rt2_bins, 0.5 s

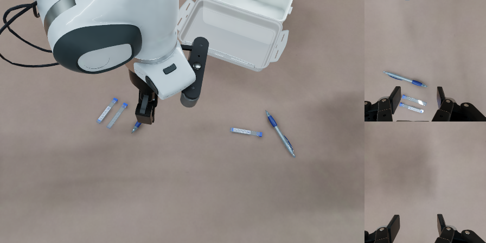R 438 -485 123, 0 0 -100, 99 15 0, 61. L 354 52 133, 0 4 -100, -98 17 1, 60. Camera 0 -3 799, 43 -1 -90, 0 -100 1

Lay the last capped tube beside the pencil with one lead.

0 128 128 128 128 128 128 81 128 140 133 128 128 129 80
